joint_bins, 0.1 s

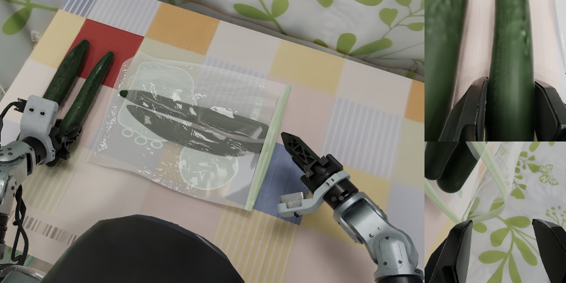R joints -44 -46 35 18 -65 -32 -15, 347 -55 108, 53 82 -22, -12 33 94, 48. L joints 4 44 27 -2 -33 41 -20, 252 352 17, 74 3 -67, 4 -100 0, 32. Camera 101 -15 690, 32 13 -94, 38 -92 0

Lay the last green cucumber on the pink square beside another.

128 128 128 128 128 128 128 147 128 128 128 128 128 129 128 0
